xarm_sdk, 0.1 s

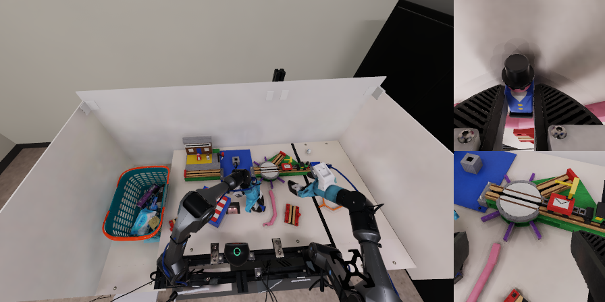R 270 -256 209, 72 25 -65, 33 -94 0, 89. L 231 -102 18, -24 -42 -87, 87 -48 -1, 21. Camera -68 77 866, 62 -3 -79, -7 -100 -1
right.set_servo_cartesian([269.6, -255.9, 209.4, -179.8, -49.8, 19.2])
right.set_gripper_position(814)
left.set_servo_cartesian([231.1, -101.8, 18.3, -179.5, 29.3, 61.2])
left.set_gripper_position(191)

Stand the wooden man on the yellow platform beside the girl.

right.set_servo_cartesian([269.5, -255.8, 209.3, -179.8, -49.8, 19.2])
right.set_gripper_position(822)
left.set_servo_cartesian([232.2, -101.7, 36.8, -179.9, 29.0, 61.1])
left.set_gripper_position(56)
